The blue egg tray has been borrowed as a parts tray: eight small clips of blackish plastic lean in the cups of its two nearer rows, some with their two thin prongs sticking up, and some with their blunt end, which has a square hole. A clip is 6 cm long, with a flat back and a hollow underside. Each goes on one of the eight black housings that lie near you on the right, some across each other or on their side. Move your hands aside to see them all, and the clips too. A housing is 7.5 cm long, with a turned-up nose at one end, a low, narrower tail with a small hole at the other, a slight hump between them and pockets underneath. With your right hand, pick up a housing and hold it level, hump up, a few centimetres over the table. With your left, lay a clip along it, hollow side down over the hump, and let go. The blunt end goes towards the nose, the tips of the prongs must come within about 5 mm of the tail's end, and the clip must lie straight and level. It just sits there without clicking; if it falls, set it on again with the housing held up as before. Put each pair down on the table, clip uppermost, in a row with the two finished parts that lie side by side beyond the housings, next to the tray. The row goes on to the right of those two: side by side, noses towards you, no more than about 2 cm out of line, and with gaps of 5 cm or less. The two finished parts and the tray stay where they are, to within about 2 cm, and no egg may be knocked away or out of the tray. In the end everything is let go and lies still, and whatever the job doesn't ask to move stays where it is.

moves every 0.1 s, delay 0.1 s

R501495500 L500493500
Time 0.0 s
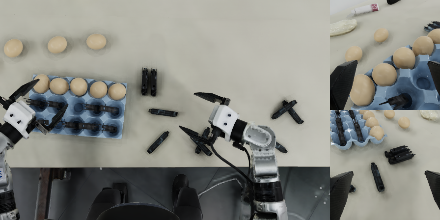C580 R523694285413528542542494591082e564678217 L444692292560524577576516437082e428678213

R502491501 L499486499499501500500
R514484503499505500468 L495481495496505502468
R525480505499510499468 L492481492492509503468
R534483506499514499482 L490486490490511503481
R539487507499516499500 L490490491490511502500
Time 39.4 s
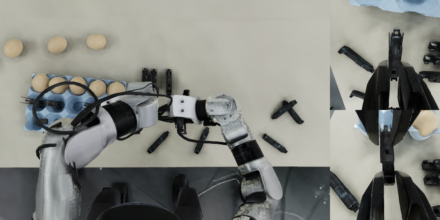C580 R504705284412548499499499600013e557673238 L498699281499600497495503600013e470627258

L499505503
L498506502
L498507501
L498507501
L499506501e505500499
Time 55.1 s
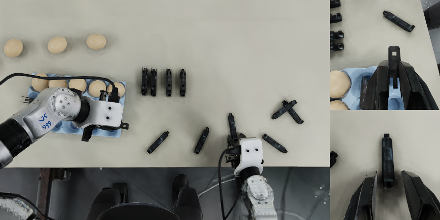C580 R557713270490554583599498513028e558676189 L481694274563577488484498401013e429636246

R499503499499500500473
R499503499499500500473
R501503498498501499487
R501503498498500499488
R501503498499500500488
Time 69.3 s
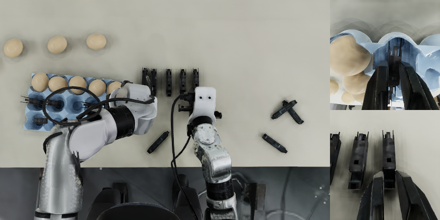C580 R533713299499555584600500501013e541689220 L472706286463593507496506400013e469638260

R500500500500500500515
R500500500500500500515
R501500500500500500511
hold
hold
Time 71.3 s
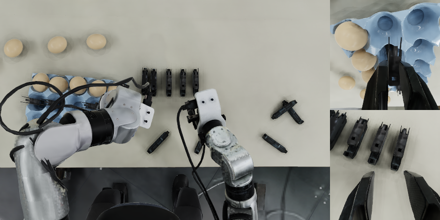C580 R531706291477566571594498533033e551684225 L471695284472595513469504405013e460625258

R487499490492478498500 L500498491497524495490
R486499490493478498500 L500498491497524495490
R487499490493478497500e522473516 L500498491496524495490
R487498491494478496500e520471517 L500498491496524496490
R486498491494478497500 L500498491495524497490
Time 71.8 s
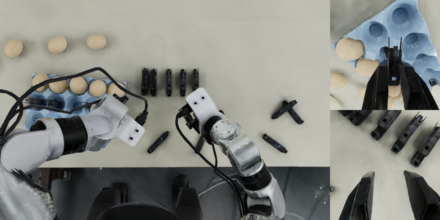C580 R526706287460577549576497565033e561673232 L471693281486598515436503423013e449621254

R485499490494478497500 L500498490495523497490e480501492
R489498491494478495500 L500497490495523497490e480503492
R490498493496479494500 L501497490495524497490
R492498494497479494500 L502497490495525497490
R492498493497479493500 L501497490494524497490
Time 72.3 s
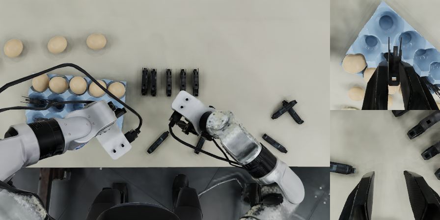C580 R520706282453585525549501587033e564663240 L470692277495599511414501450013e442620250

R493497495498479493500 L500496491494523498490
R493498495499479493500 L500496491494523498490
R494498495500479492500 L500496491495522498490
R493497496501479492500 L499497492495521499490
R493497496501479492500 L500497492495521499490
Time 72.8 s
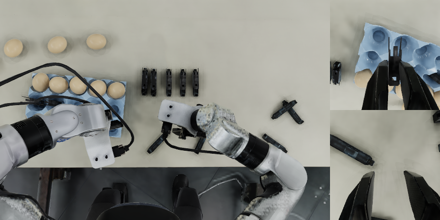C580 R517707278458591507520502598033e562657245 L470691274498600504402499478013e439621249

R492496496501479493500 L501497494496516499490
R492496496502479492500 L503497495497512498490
R492496497503479492500 L503498497498506498490
R492496497504478492500 L504499499499502498490
R491496497505478493500 L504500500
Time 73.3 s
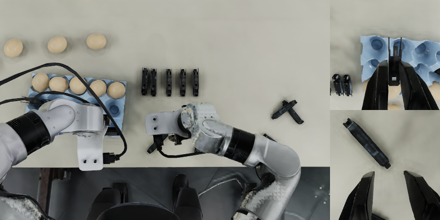C580 R513707274472596493484503599033e557651251 L469690272498600499400498498013e439621249

R491496497505478493500 L504500500
R491495497505478493500 L504500500
R491495498506478493500 L503500499
R490495498507478494500 L502500499
R491495498507480495500
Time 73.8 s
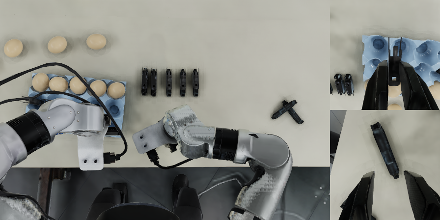C580 R509707270487599490453502588033e552648255 L470690272499600500400499498013e439621249

R493495501506486497500
R493495502505487497500
R492495502506486497500
R491494501506485497500
R492495501506487498500
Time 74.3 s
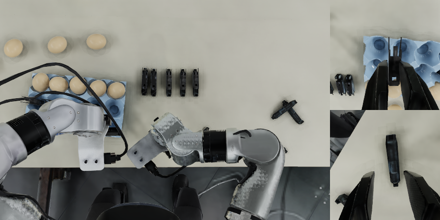C580 R506707267495600493434502575033e548646257 L470690272499600499400499498013e439621249

R492495502506488498500
R494495504505493500500
R495494506504496501500
R495494507503499501500
R495494507503499501500
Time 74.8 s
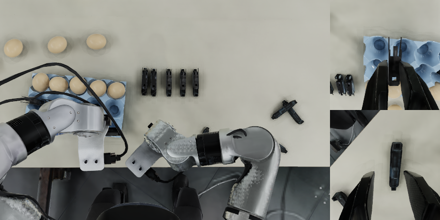C580 R505707266498600495427502568033e546645258 L470690272499600499400499498013e439621249

R495494508503500501500
R496494508503500502500
R496495506
R497497504
R498498502
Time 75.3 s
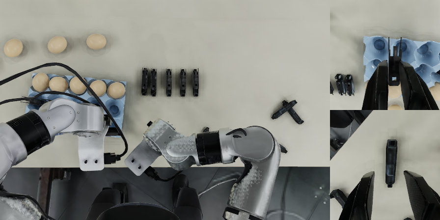C580 R504706267498600497427500568033e546645258 L470690272499600499400499498013e439621249

hold
hold
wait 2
R501503502500500500494
R501506503500500500494
R502512504
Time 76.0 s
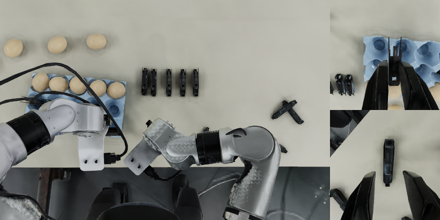C580 R504705268497600498427499568028e545645258 L470690272499600499400499498013e439621249

R503517502
R502517501
R501515500
R501510499
R501507498
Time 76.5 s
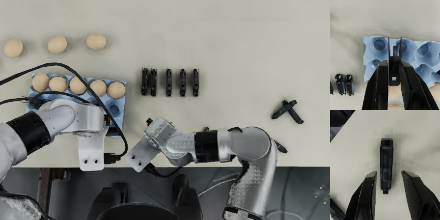C580 R504711269497600498427499568028e545647258 L470690272499600499400499498013e439621249

R501505498
R501504498
R501503498499500499473
R501503498499500499473
R501503498499500499487
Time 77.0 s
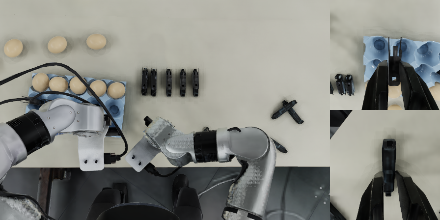C580 R504712270497600498427499568013e545648258 L470690272499600499400499498013e439621249

R501502497499500500488
R501502497499500500488
R501502498499500500488
R501502498
R501502498
R501502498
R501502498
R501499498499499500490
R501497498499498500490
R501494498499492499490
R501493498500487499490
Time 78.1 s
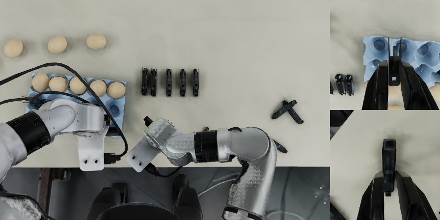C580 R504711269497600497426499567013e545648258 L470690272499600499400499498013e439621249

R500494500501481500490
R500496500501477500490
R500497501500476500490
R500498502500476500490
R501498502500476500490
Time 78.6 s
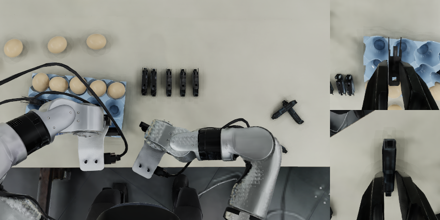C580 R503710268498600496409499542013e546645258 L470690272499600499400499498013e439621249

R501498502501476500490
R500497502501476500490
R500497501501476500490
R500498502501476500490
R500498501501476500490
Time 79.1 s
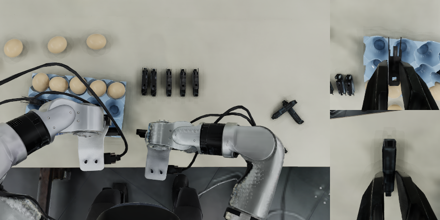C580 R503710267499600495400499503013e546642258 L470690272499600499400499498013e439621249

R500498502501476500490
R500498501500476500490
R500498501500476500490
R501498502500476500490
R501499502501478500490
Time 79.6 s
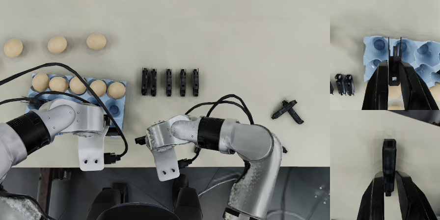C580 R502710265500600495404499470013e545641259 L470690272499600499400499498013e439621249

R501500502501479500490
R500502502501485500490
R500504502501490499490
R500503503501496499490e499506500
R500503502e501506500
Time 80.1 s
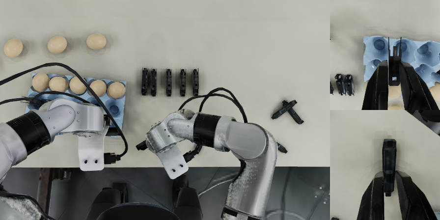C580 R502712265501600496415499447013e543641259 L470690272499600499400499498013e439621249

hold
hold
hold
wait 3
R500500501500501501514
R500500501500501501514
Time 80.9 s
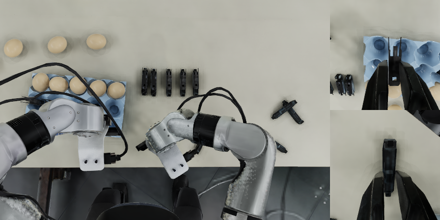C580 R502712265502600496416499446015e543642259 L470690272499600499400499498013e439621249

R500500501500501500511
hold
hold
hold
hold
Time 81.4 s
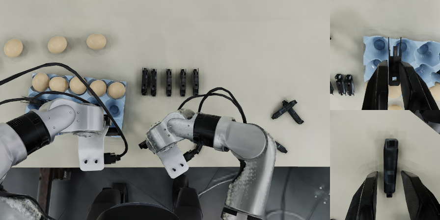C580 R503712265501600496415499447026e543642259 L470690272499600499400499498013e439621249

hold
hold
R500494500
R500488500500501500500
R501487499498507499507
R501489497495512498507
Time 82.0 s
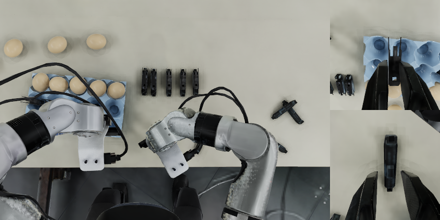C580 R503709266502600496414500449029e543641259 L470690272499600499400499498013e439621249

R501493497493517498500
R501496498493521497500
R502498498492523497500
R502499497492523497500
R501500497492523498500
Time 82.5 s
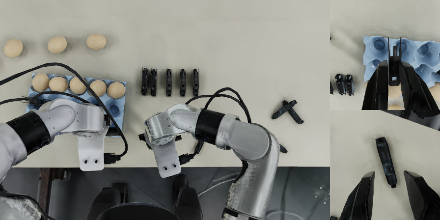C580 R503707266502599485403499477033e543640259 L470690272499600499400499498013e439621249

R502501497491523499500
R503501497491523499500
R503500497491523500500
R502500497491523500500
R501500497491523501500
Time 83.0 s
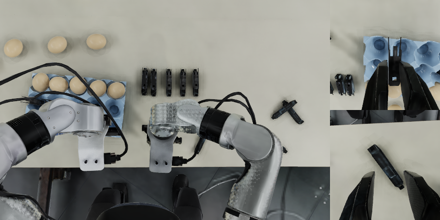C580 R504707266497597474400499508033e545641258 L470690272499600499400499498013e439621249

R500500497492523502500e512508496
R500499497492523502500e513508495
R499498497492522503500
R498497498492522504500
R499498497493522504500
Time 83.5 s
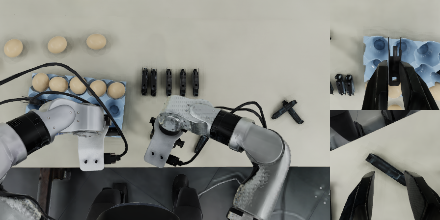C580 R505706266482592465411500545033e551643256 L470690272499600499400499498013e439621249

R498499497493522505500
R498499497493522505500
R498499497493522506500
R498498497494522506500
R497498497494522507500
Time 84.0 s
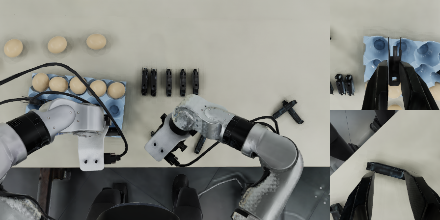C580 R507706266464587466431500573033e557644253 L470690272499600499400499498013e439621249

R497498497495522507500
R497498498495522507500
R498498498496522508500
R498498498496522508500
R498498497497522508500
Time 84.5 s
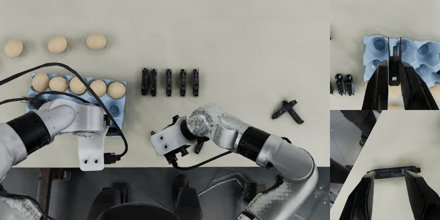C580 R508706265445580477461499592033e563645247 L470690272499600499400499498013e439621249

R497498497497521508500e515507484
R497498497498521509500e515507482
R497497499499521509500
R497495500500521509500
R497497499500521509500
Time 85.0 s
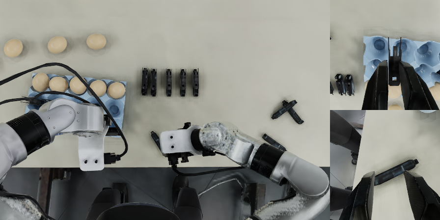C580 R509706265432573494490499600033e569646241 L470690272499600499400499498013e439621249

R497497498500522509500
R497497498501521509500
R497496498502521509500
R498496498502521509500
R498496498503521509500
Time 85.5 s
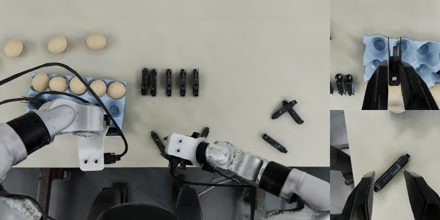C580 R510705264426564523528498596033e573647233 L470690272499600499400499498013e439621249

R498496498503521509500
R498496497504521509500
R499496497503522508500
R499496496504521508500
R499496496505521508500
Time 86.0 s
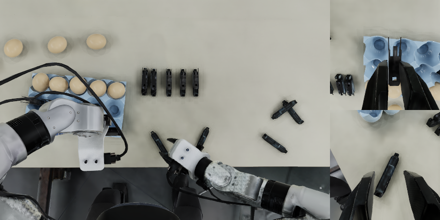C580 R511705264433554551560498580033e575652227 L470690272499600499400499498013e439621249

R498496495506521507500
R499496496506521507500
R499497496506520506500
R500499496506519505500
R500502496505512503500e495521488
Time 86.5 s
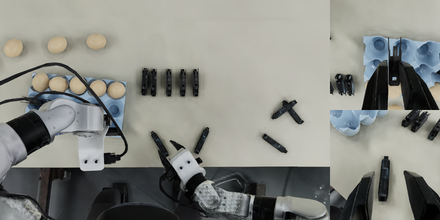C580 R511704263450543575583498556033e574660224 L470690272499600499400499498013e439621249

R501505496503506502500e497514489
R501505497502503501500
R498502496
R498500495
R498499494
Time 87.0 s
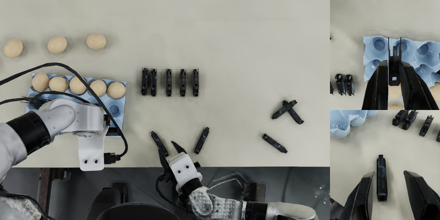C580 R512707263455540580586497550033e572665222 L470690272499600499400499498013e439621249

R498499494
R498500494
R498500494
R498499495
R498499496
R499500497
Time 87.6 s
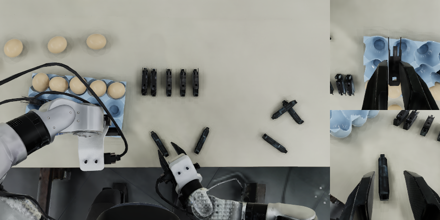C580 R512706262454540580586498551033e572665221 L470690272499600499400499498013e439621249

hold
hold
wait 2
R500502499500499500494
R500504497500499500494
R501509496500498500500
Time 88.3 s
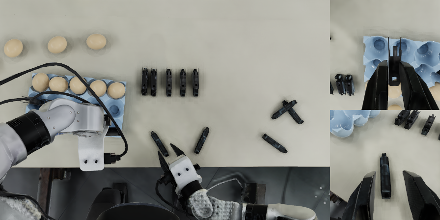C580 R512707262454540579586498551028e572666221 L470690272499600499400499498013e439621249

R501512494
R500512496
R499512498
R499510500
R499510500
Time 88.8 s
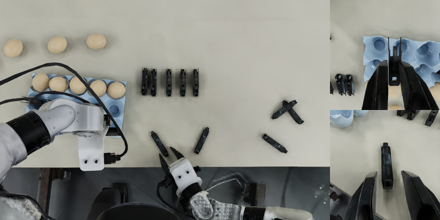C580 R512712260453540579585498552027e571667220 L470690272499600499400499498013e439621249

R499507499
R499505499
R499502499
hold
R499501499499499500473 L501501499499503500490
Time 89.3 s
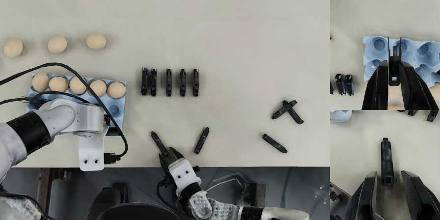C580 R512713260453540579585498552027e571668219 L470690272499600499400499498013e439621249

R499501499499499500473 L502501498499507500490
R500501499499499500488 L505501497498513500490
R500501500500500500488 L507502496497518501490
R500501500500500500488 L508502494496522501490
L508502494496523501490
